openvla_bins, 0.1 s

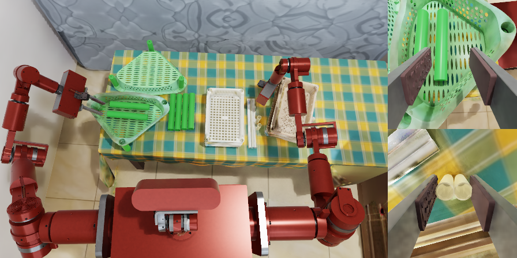R 322 -145 1334, 1 27 96, 56 -80 21, 32. L -375 -84 1178, 62 33 71, -10 94 -34, 38. Camera 1256, -1 -34 -94

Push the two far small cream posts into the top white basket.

127 126 122 128 128 128 71 128 128 128 128 128 128 103
